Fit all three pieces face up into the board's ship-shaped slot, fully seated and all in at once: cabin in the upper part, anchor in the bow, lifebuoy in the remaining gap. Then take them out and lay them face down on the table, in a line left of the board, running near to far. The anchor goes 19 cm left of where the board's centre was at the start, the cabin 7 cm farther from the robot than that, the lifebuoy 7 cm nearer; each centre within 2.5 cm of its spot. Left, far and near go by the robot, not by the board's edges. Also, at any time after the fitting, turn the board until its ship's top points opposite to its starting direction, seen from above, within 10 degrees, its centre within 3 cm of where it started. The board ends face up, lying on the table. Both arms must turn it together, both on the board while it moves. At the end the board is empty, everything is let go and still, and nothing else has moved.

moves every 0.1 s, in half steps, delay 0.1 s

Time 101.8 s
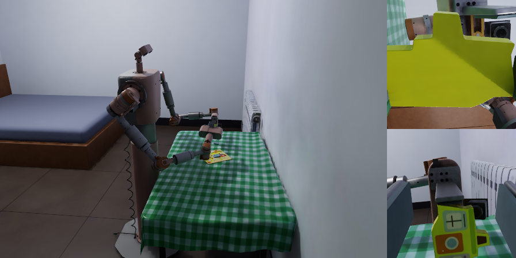C520 R538665721523489597597509478045e454683601 L539676731489495401501400505063e467684819

R501522490485512506500 L512520515526500495500
R503524490485514510500 L514520515526500495500
R503522490485514508500 L513518513524500495500
R501520490485512506500 L512520515526500495500
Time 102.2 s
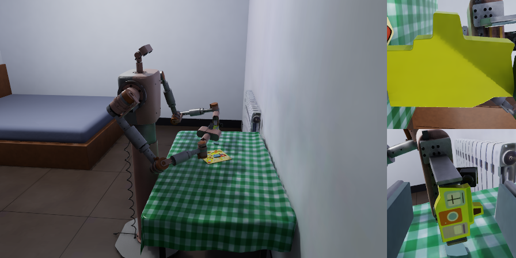C520 R538670719533501594593514467045e454681593 L542681734490513401499401487063e470681825

R501522490485512508500 L512522515528500497500
R501522492485512508500 L512520515526500497500
R501522492483512506500e510488479 L514518515524500495500
R503522490483512506500e498500496 L514520515526500495500e521484510
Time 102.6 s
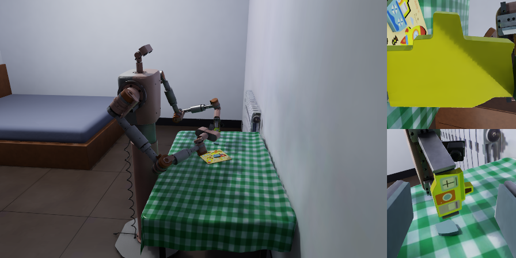C520 R539675717541514590589517457045e457678586 L544685737490531406497405469063e474677829

R505518489484512504500 L511520513526500495500
R503518492485512506500 L511518513526500495500
R501520492483514508500 L514520517526500497500
R503518490485512506500 L512520515524502497500
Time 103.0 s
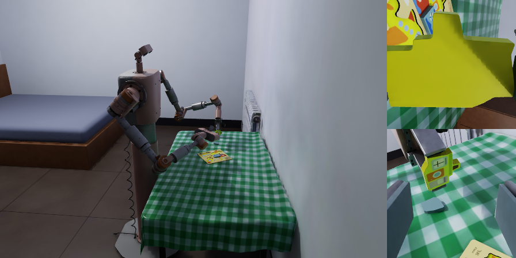C520 R540681714548528583583518446045e456679587 L547689740492549413495413452063e479674831

R503516492487512506500 L512520515526502495500
R503522492485514510500e482518538 L514520515528500495500
R501518492487512509500 L512518515524500497500
R503516492487512509500 L512518515524500497500
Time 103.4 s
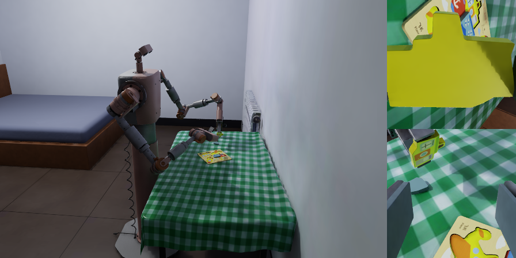C520 R540685712553539575576517437045e454681593 L550693743493564423493423437063e484670833

R503520492485514510500 L514522515526500497500
R503518494487512507500 L512520515526502495500
R501518494487512509500 L512518515526502495500
R503522490485514512500 L514520515526500497500
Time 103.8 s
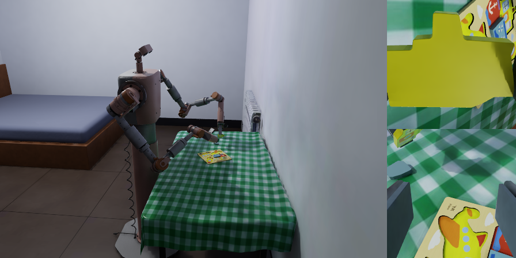C520 R541690710556551565568515429045e453683600 L552698746494577436492436423063e489666832

R503518492485512508500 L513518513524500497500
R503518494485512508500 L514520515526500497500
R503520492485512510500 L514520517528500497500
R503518492487512509500 L512518515524502497500
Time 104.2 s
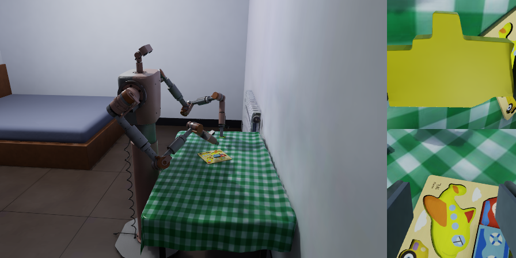C520 R540694708558562553561511421045e455682606 L555702750496588452491452413063e494662830

R503518492487512509500 L512518515524502497500
R503522494485512512500 L514520515526500497500
R501520494487512509500 L511518513526500495500
R501518494487512507500 L511518513524500497500
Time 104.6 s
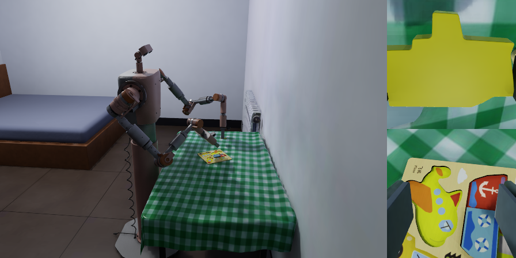C520 R541698706557571541552508415045e458680612 L557706753498595469490469406063e499658827

R501520492487512509500e530480517 L511518513524502497500
R503518494487512509500e536476512 L511516513522500498500
R504510496490506505500 L507510509516500498500
R502510498492504503500 L505512508512500499500
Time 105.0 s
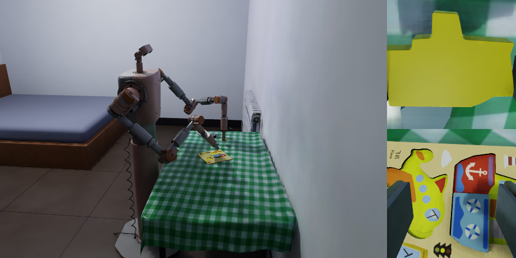C520 R542702704556577531545503411045e462678616 L559709755499599483490483402063e502656823

R502514496492506505500 L505514506512500499500e504504481
R500516496494506505500 L505514508512500499500
R502514496494504505500e520486498 L504512504510500499500
R502512496494504503500e523484493 L505512506508500499500
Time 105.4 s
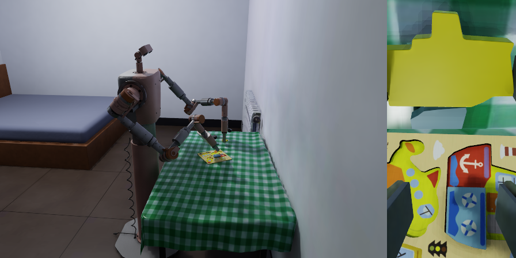C520 R542705703554580525541501409045e464676618 L561712757501600491490491401063e504656820

R502510496494504503500 L505510506508500499500
R500510496496502502500 L505510506508500499500
R502508498496502502500 L502510504506500499500
R502508498496504502500 L502508504506500499500
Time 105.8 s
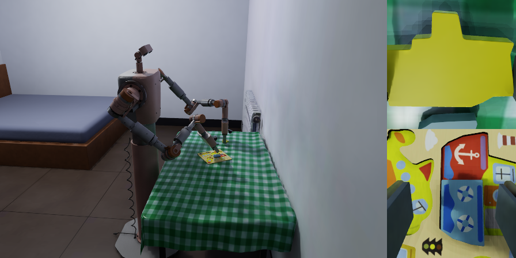C520 R542707702553582521539499408045e467674618 L561714758501600496490496401063e504656818

R500504500e515488494 L502504502
R500504500e515490488 L500504500
R500506498 L500506500
R500506498 L500506502
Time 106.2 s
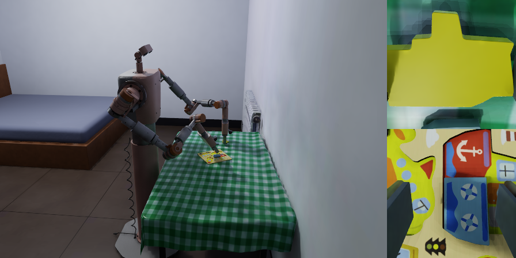C520 R542708703553582520538498408045e469673618 L562714758501600498490498401063e505656817

R500506500 L500504502
R500504500 L500504500
R500504498 L500506500
R500504498 L500506500
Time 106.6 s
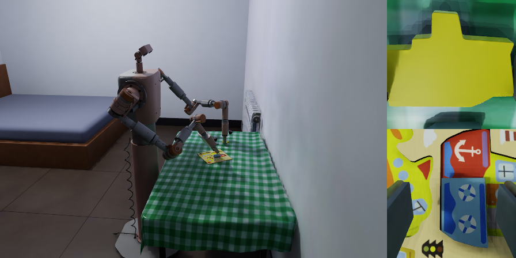C520 R542708703553582520538498408045e469673618 L562715758501600498490498401063e505656817

R500506500 L500504500
R500506500 L500504500
R500506498 L500504500
R500506498 L500504500
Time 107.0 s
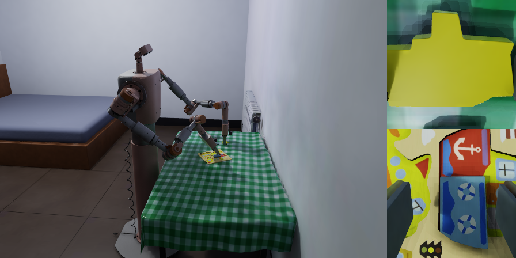C520 R542710703553582520538498408045e468673617 L562716758501600498490498401063e504656817

R500504500 L500506500
R500504500e505496493 L500506500
R500504498 L500504502
hold
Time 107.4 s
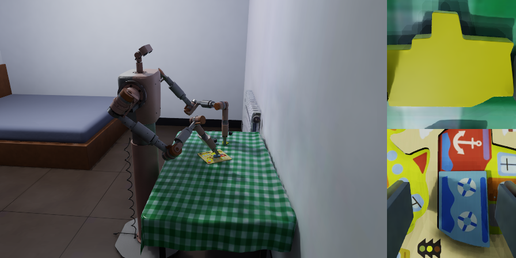C520 R542711702553582520538498408045e468673617 L562717758501600498490498401063e504656817

hold
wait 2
R502506498
R501510494
R501510492
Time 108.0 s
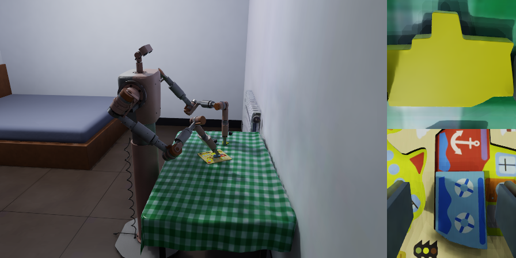C520 R542712702554582520538498408045e468673616 L562717758501600498490498401063e504656817

R499512494
R500514498
R500512498
R500506498
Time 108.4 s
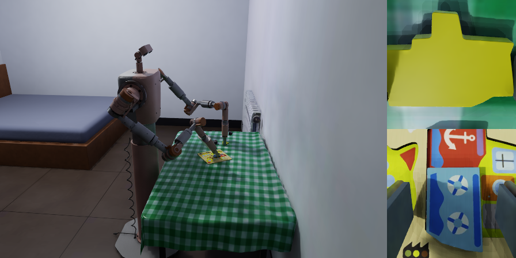C520 R543714701553582520538498408045e468674615 L562717758501600498490498401063e504656817

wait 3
R498502500
R496506500
R498504500
hold
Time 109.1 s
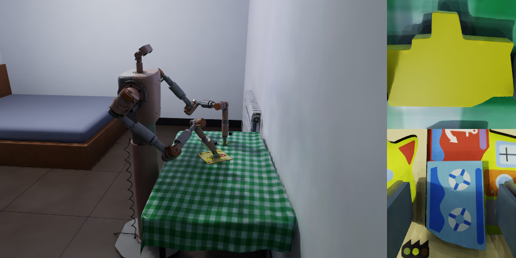C520 R542715701553582520538498408045e467674615 L562717758501600498490498401063e504656817

hold
hold
R500500500500500500495 L500500500500500500515
R500500500500500500495 L500500500500500500515
R500500500500500500492 L500500500500500500505
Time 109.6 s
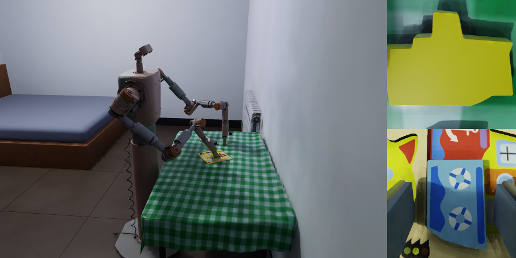C520 R542715701553582520538498408042e467674615 L562717758501600498490498401077e504656817

R500500500500500500492
R500500500500500500492
R500500500500500500492
R500500500500498500492
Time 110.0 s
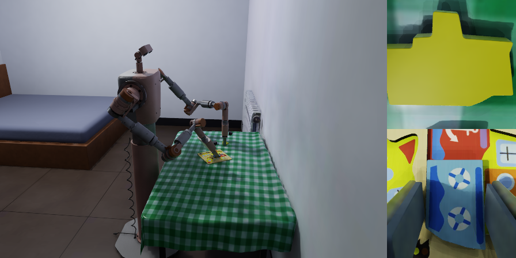C520 R542715701553582520538498408031e467674615 L562717758501600498490498401077e504656817

R500500500500500500492
R500500498500500500492
R498500500500500500495
R500500500500500500506
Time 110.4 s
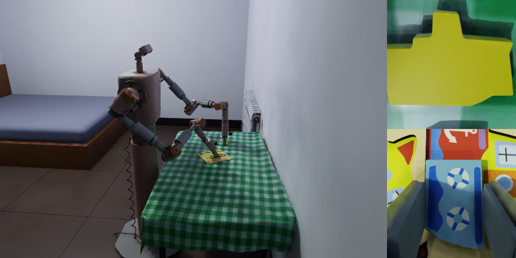C520 R542715701553582520538498408030e467674615 L562717758501600498490498401077e504656817

R500496500 L500488498
R500494502 L500476500
R500494502 L500472500
R498492502 L500470500
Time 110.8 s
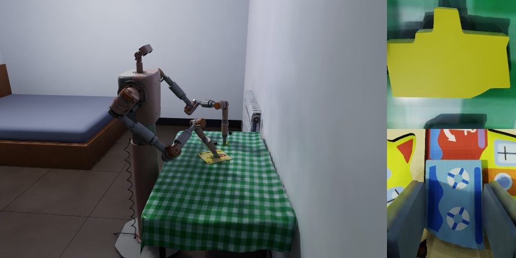C520 R542715701553582520538498408030e467674615 L561714758501600498489498401077e505656817

R498494500 L500476500
R500486500 L495480492488500501495
R500476500 L490480485478500502495
R500470502 L490478485474500503494
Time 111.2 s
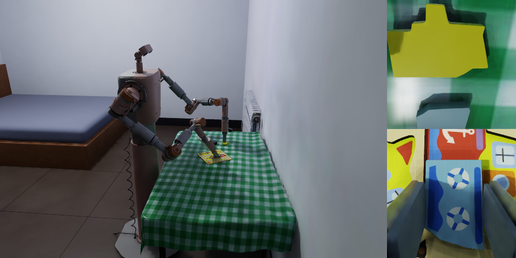C520 R542713700553583519538497407030e468674615 L560709756500600490490490401074e504655819

R500480502 L493488493484500502495
R501482506508494495500 L493488493484500502500
R499480508513488491500 L489482487476500503500
R501478506515486488500 L489478487474500503500
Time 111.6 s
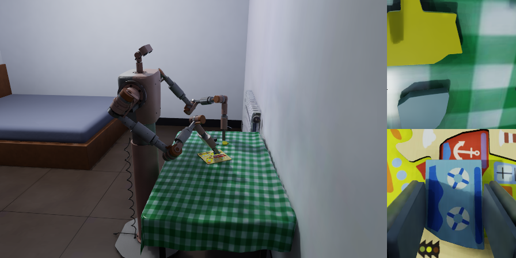C520 R542707702555579526542500409030e468674612 L559706753498597475489475404070e501658823

R497478506515486488500 L488478485474500503500
R497476508517486488500 L488478485472498503500
R497476508517486490500 L488478485474498503500
R499476508517486490500 L488480485474500503500
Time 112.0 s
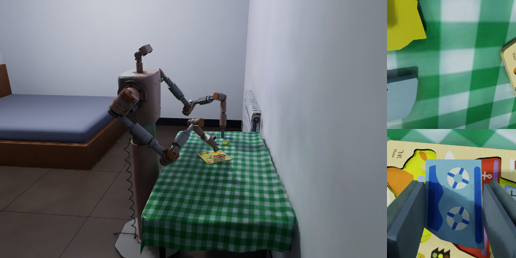C520 R541702704557571541552507415030e465676604 L556701750497590457490457410070e496661828

R499476508517486488500 L488478485472500503500
R497478506515488488500 L489478487474500505500
R497478506515488490500e477512472 L486478485474500505500
R497476510517486490500 L488478483472498503500e470526499
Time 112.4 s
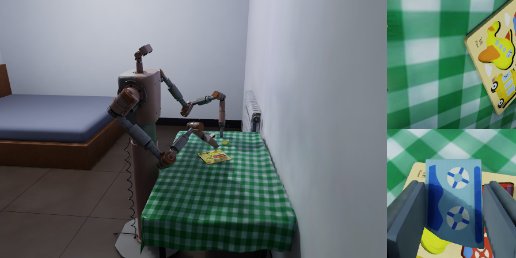C520 R541697707558561554562511422030e461677597 L553697746494580441491440420070e492665830

R497478508517486490500 L488480485474498503500
R497478508515486488500 L488478485474500503500
R499478508517486488500 L488476485472500503500
R497480506517488490500 L488478485472500505500
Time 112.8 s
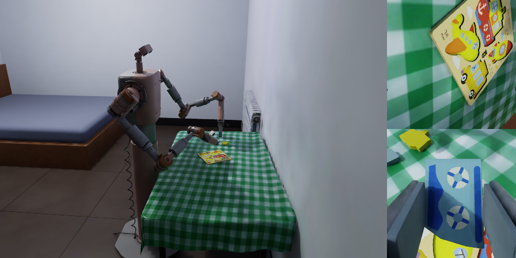C520 R540691710556548568571514431030e459678590 L551692744493567426492426433070e486669830

R497478506515488490500 L486480485474500505500
R499476508515486488500 L486478485474498503500
R501476508515486490500e496496478 L488478485474498503500
R499478506515486490500e496498482 L488478485472500505500
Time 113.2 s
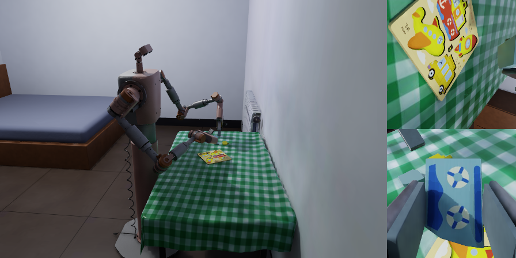C520 R540687711552536578579514441030e459676584 L548688740492552415493415448070e481673829

R499476508519488492500 L488476485472500505500
R499480508517488492500 L489478487474500505500
R499478506515486490500 L488478485474500503500
R497478508515486490500e498500498 L488478485472500503500
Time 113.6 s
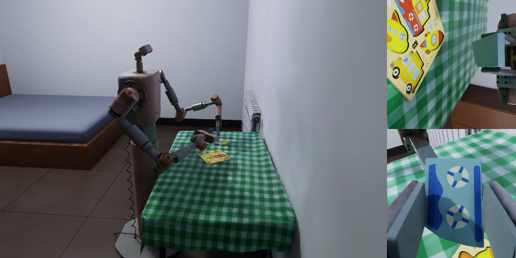C520 R538681714545521587586514452030e460675581 L546683737490535407495406466070e477677827

R499482506515488492500e463538530 L488478485472500505500
R495480509520488498500 L488478485474500505500
R497478510519486494500 L486478485474500503500
R499474510519486494500e462538560 L486478485474500505500
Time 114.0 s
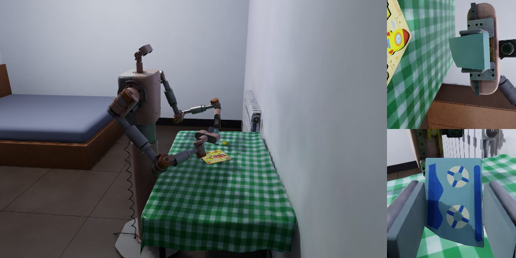C520 R538677715537509593592510463030e456678586 L543678734490515402497401485070e472681822

R499474510520488496500e470530560 L488478485472500505500
R497472510519488492500 L488478485472500503500
R497474510517486492500 L488478485474500505500
R499474510517486492500 L488478485474500505500
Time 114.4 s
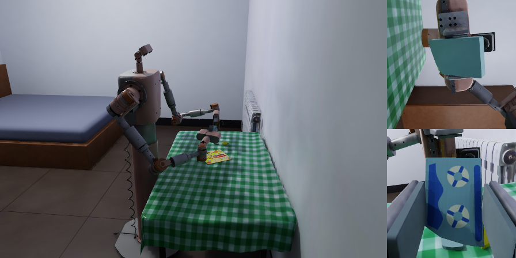C520 R537671718527495596596508474030e452683596 L541673731489496401499400504070e468684816

R499472510517486490500 L486478485472500505500
R499474510517486492500 L487478487472500505500e483512458
R499474510517486490500 L488478485472500503500
R499474510517486490500 L488476485472500503500
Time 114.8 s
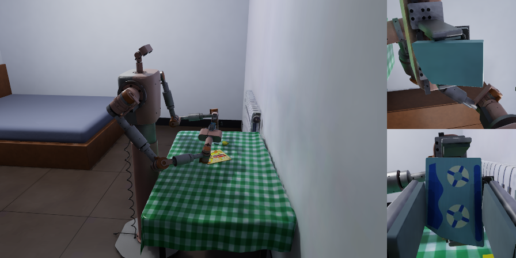C520 R536667720516481597599503485030e454683604 L539669728490476403501403524070e465686809

R499480508513490493500 L491482489480500504500
R500492504506496497500 L495492494492500503500
hold
hold
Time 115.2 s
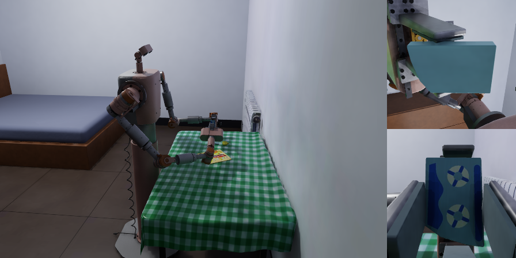C520 R536665721511476596599500489030e456682609 L537666726490468406503405532070e463687805

hold
R503502508
R504506518
R504508522
R502506522
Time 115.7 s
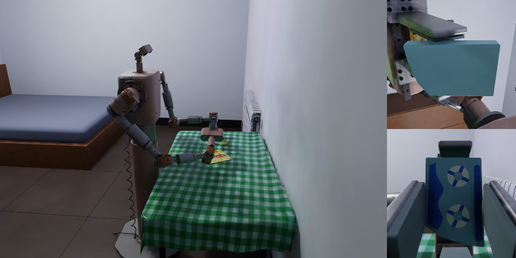C520 R537665723511475596599500489030e457681611 L537666726490468406503405532070e464687805

R501504512 L500500500498500500495e504498514
R500502504 L500500500498500500495e504498514
L498502500500502500492
L500500500500500500492
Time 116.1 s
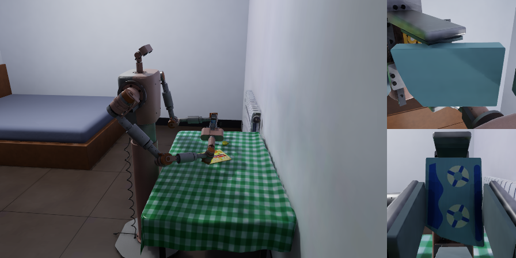C520 R537666725511475596599501489030e457681613 L537666726490467406503406533062e464687806

L500500500500500500492
L500500500500500500492
L500500500500500500492
L500500500500500500492
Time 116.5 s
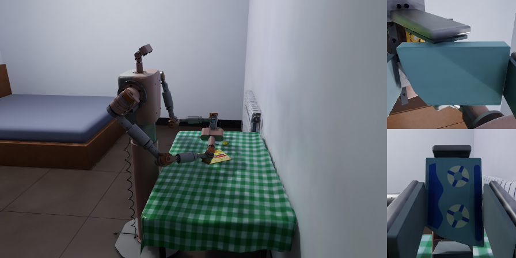C520 R537666725511475596599500489030e457681613 L537666726490467406503406533051e464687806

L500500500500500500492
L500500500500500500492
L500500500500500500492
L500500500500500500495
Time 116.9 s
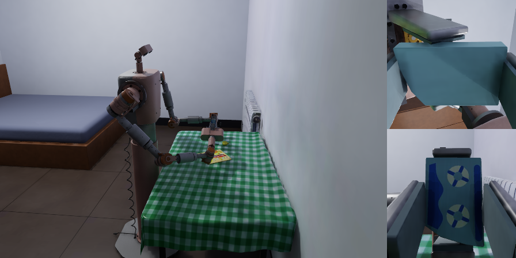C520 R537666725511475596599500489030e457681613 L537666726490467406503406533047e464687806

L500500500500500500495
R500500500500500500514 L500500500500500500506
R500500500500500500513
hold
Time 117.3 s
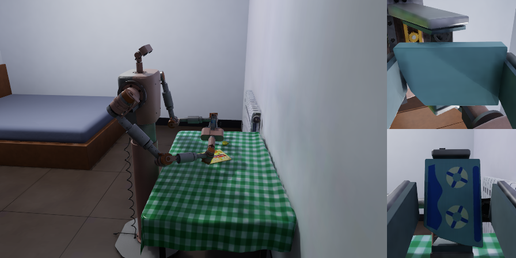C520 R537665725511475596599501489044e457681613 L537666726490467406503406533047e464687806

hold
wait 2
R499496488 L498508504508500499500
R497494476 L497514508516500498500
R498496482 L499510508512500499500
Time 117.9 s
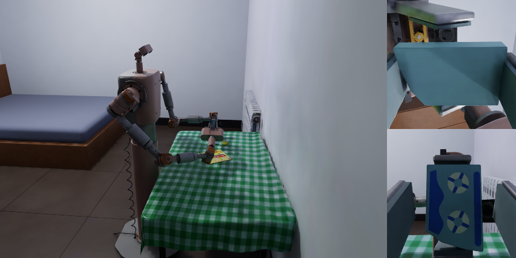C520 R537665723511475596599500489043e457681611 L537668727490472405503404528047e464687808

R502504484494504505495 L499510508510500499500
R504510477489508509495 L497514508516500498500
R503514472485510510492 L497516510518500496500
R501514472485508510492 L495516513518500496500
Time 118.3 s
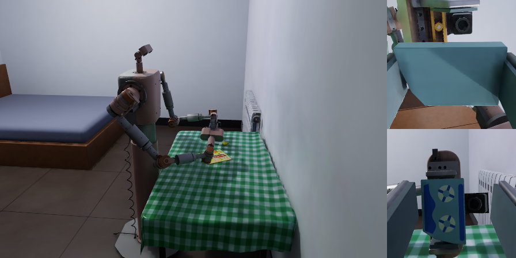C520 R538666719516482597599506484036e455682604 L537670729489482402502402518047e464686813

R501516474483510512492 L496520515522500498500
R504520477481512514492 L496522515526500497500
R502520480481512512492 L496522515524500495500
R504520479481512512492 L496522517524500495500
